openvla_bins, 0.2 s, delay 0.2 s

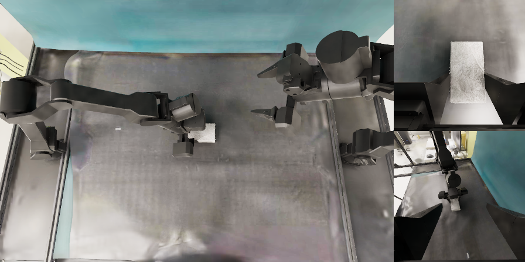R 139 -83 549, -75 2 67, 23 -93 28, 86. L -5 3 805, 50 25 83, -3 96 -27, 51. Camera 791, -2 -29 -96

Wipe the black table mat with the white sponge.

128 128 128 128 128 128 255 128 137 125 128 128 128 130
